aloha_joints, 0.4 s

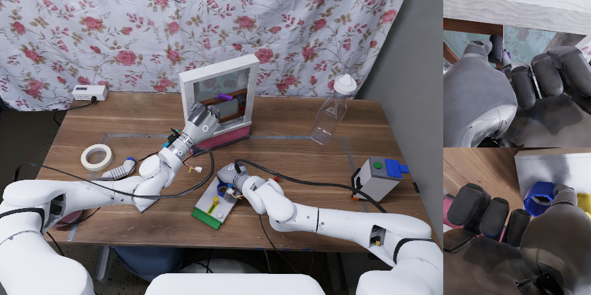R joints -8 -47 -87 -121 -42 -42 30, 482 -9 37, 2 1 -100, -97 -23 -2, 45, tips -43 -141 234, -40 -198 236, -13 -144 135, 8 -147 132, 29 -154 129. L joints -14 50 112 -102 87 52 3, 663 63 257, 95 17 -25, 30 -65 70, 16, tips -56 152 223, -58 178 224, -25 147 126, -5 153 128, 13 161 121. Camera -9 17 968, 59 -1 -81, 1 -100 2
[-0.242, 0.864, 1.961, -1.786, 1.525, 0.900, 0.046, 0.17, -0.056, 0.152, 0.223, -0.058, 0.178, 0.224, -0.025, 0.147, 0.126, -0.005, 0.153, 0.128, 0.013, 0.161, 0.121, -0.144, -0.827, -1.519, -2.109, -0.725, -0.741, 0.517, 0.48, -0.043, -0.141, 0.234, -0.040, -0.198, 0.236, -0.013, -0.144, 0.135, 0.008, -0.147, 0.132, 0.029, -0.154, 0.129]

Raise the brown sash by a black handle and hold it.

[-0.360, 0.953, 1.955, -1.939, 1.528, 0.823, -0.030, 0.00, -0.056, 0.152, 0.223, -0.057, 0.178, 0.224, -0.025, 0.147, 0.126, -0.005, 0.153, 0.128, 0.013, 0.161, 0.121, -0.144, -0.827, -1.519, -2.109, -0.725, -0.741, 0.517, 0.00, -0.043, -0.140, 0.234, -0.040, -0.198, 0.236, -0.013, -0.144, 0.134, 0.008, -0.147, 0.132, 0.029, -0.154, 0.129]
